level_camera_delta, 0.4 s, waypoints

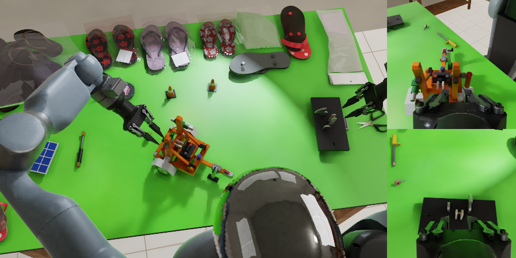R 488 1092 599, -49 87 -3, -5 0 100, 34. L -103 1056 486, 62 71 -33, -47 0 -88, 25. Camera 1206, 0 90 44, 100 0 0

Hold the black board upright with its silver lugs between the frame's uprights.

R507519505500506501500 L500500500500500500499
